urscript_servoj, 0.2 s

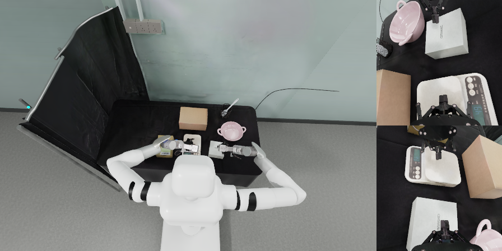R joints 33 71 -58 -103 15 -2 32, 408 -176 96, 35 66 -67, 90 -4 43, 0. L joints -50 43 79 -101 -6 21 -26, 414 6 79, 34 -63 -70, -88 5 -47, 0. Camera -150 8 1377, 49 3 -87, 9 -100 1
servoj([0.5762, 1.2430, -1.0073, -1.7990, 0.2668, -0.0395, 0.5570]) # right
rq_move(255) # right
servoj([-0.8657, 0.7494, 1.3753, -1.7687, -0.0981, 0.3736, -0.4611]) # left
rq_move(255) # left

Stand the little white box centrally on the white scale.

servoj([0.5532, 1.2925, -1.0060, -1.7588, 0.2839, -0.1376, 0.5436]) # right
servoj([-0.8804, 0.6578, 1.3845, -1.7245, -0.0919, 0.4132, -0.4674]) # left
